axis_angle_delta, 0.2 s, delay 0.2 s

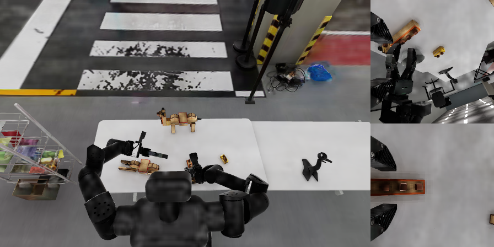R 389 -127 63, 49 12 -86, 23 -97 0, 54. L 428 50 188, -12 -94 -33, -42 -25 87, 58. Camera -94 -38 1429, 53 -4 -85, -4 -100 2

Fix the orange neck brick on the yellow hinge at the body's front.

right position: 0.4 0.1 -1.6; rotation: 0.33 0.67 0.66 0.1; gripper: 5.6
left position: 0.0 0.0 0.0; gripper: 5.9
